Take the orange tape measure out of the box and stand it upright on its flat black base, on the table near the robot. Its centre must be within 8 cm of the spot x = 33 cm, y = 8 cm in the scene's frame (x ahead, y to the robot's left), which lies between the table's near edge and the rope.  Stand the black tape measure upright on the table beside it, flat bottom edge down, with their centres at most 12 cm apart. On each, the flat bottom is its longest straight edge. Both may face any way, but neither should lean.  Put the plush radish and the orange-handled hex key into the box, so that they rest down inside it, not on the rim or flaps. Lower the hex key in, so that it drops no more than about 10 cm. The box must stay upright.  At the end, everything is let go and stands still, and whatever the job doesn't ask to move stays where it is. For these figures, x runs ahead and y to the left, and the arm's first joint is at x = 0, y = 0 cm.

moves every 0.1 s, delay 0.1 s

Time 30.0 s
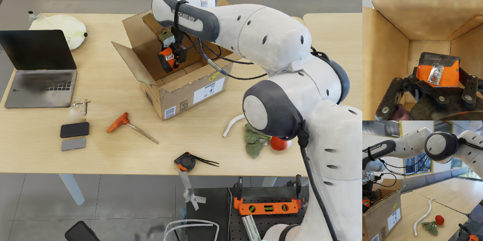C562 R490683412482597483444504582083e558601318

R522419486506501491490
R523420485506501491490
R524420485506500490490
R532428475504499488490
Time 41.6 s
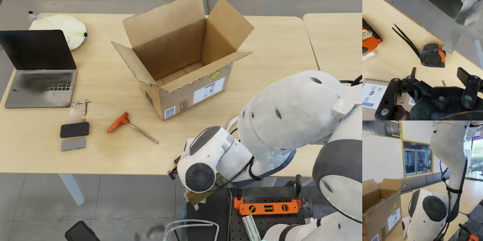C562 R506723324494591540416517449088e563568281

R503499498
R503500497
R502500498
hold
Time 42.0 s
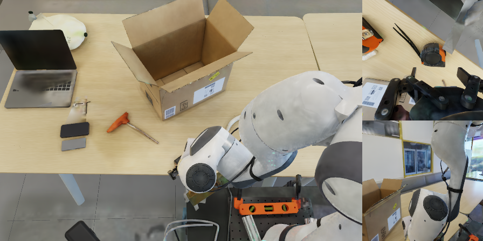C562 R506723324494591540416517449088e563568280

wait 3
R499510503
R498520506499502501500
R498529509499503501500
R496537512498504502500
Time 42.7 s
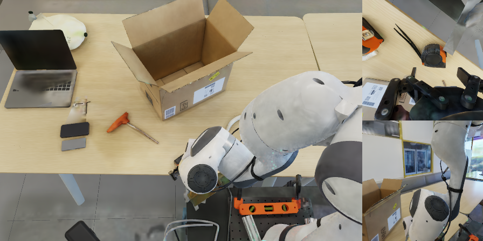C562 R507724324494591541416517449088e563569282

R494539513497504502500
R492538513497504502500
R492535513498504501500
R491532512499504501500
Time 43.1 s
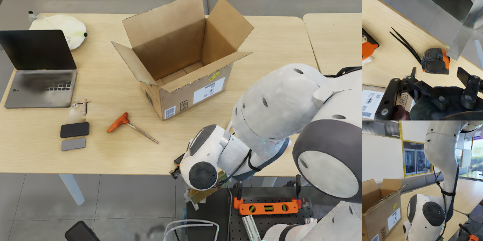C562 R507732326494592538415515450088e560573289

R492530511499503501500
R492529510499503502500
R494524509499503502500
R495519508
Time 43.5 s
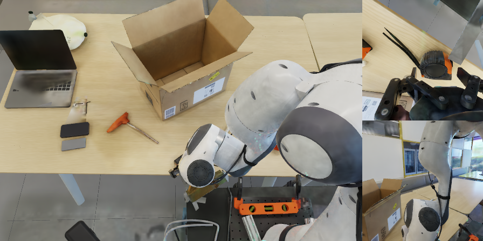C562 R506737328493593537414514451088e558577294

R495514506
R495511505
R495509504
R496508503
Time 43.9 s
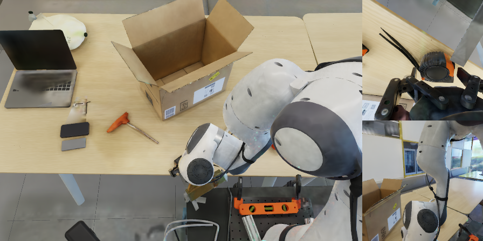C562 R506739329493593537413513452088e557579297

R497506502
R497504500
R498501500501500500460
R499499499501500500460
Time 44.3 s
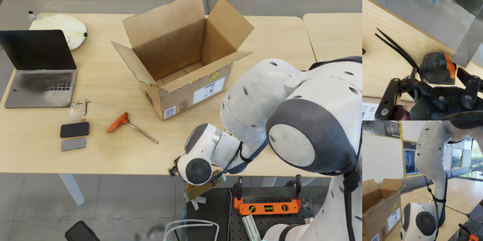C562 R505741330493593537413512453085e556581299

R500498499501500500460
R501498499500500500460
R501498500500500500460
R501498500500500499460
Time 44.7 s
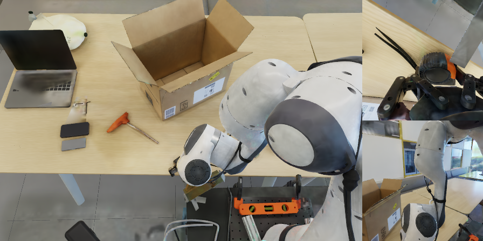C562 R505741330493592537413513453075e556581299

R501498500
R501498500
R501498500
R501498500
R501498500
R501498500
R501498500
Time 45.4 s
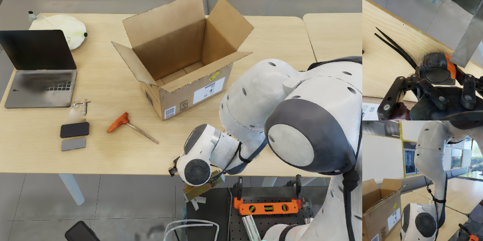C562 R505741330494593537412513453075e556581299

R501498500
R501498500
R501498500
R501498500
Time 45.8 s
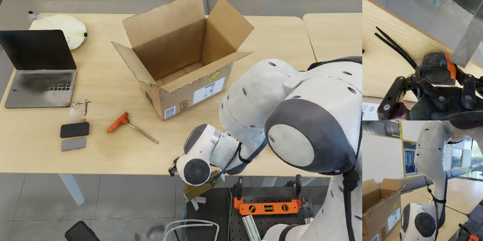C562 R505741330494593537413513453075e556581299

R501498500
hold
hold
hold
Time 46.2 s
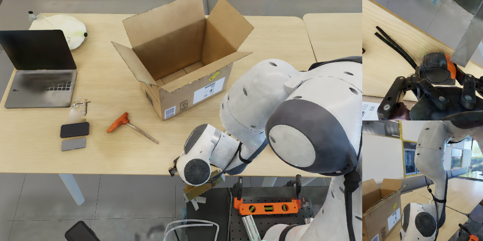C562 R505741330494593537413513453075e556581299

hold
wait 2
R501489503501500500490
R501478506502500500490
R503468507501499498490
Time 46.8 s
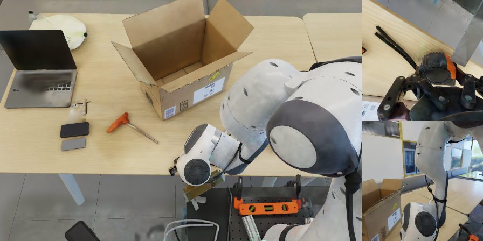C562 R505739330495592538413514453075e557579297

R505462507499498496490
R508464504494495493490
R510469501491493491490
R512477498488491490490
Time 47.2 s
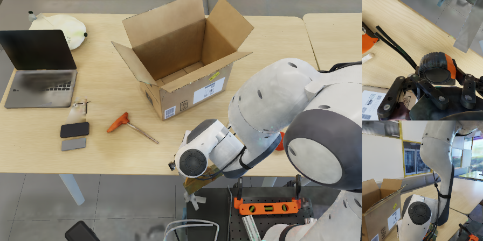C562 R507729333501594535415519451075e560574290

R513483496486490490490
R516487495484489489490
R518489495483488487490
R522489492481486483490
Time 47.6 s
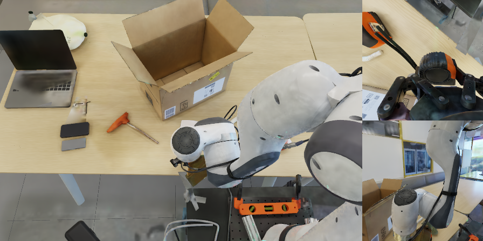C562 R511725331511597520422520441075e564570286

R524488489479484480490
R526488485478482477490
R526489484477481475490
R527493482478481473490
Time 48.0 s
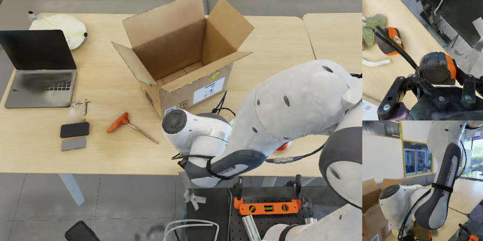C562 R520722326530595503436523426075e565569284

R527498481478481473490
R523506489480482471490
R518512498481483470490
R511519520485483468490
